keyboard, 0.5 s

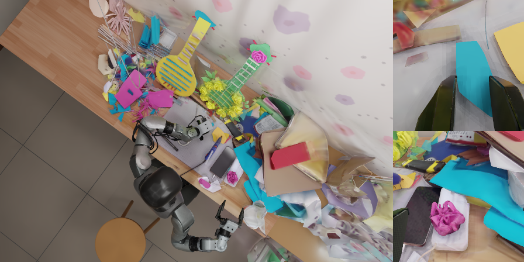R 165 1189 -249, 38 26 88, 91 6 -41, 82. L 59 1350 125, 61 74 29, 43 0 -90, 22. Camera 1373, 0 100 8, 100 0 0

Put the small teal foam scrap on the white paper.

L> a15 r1 s37 i4 e9 j2 x4
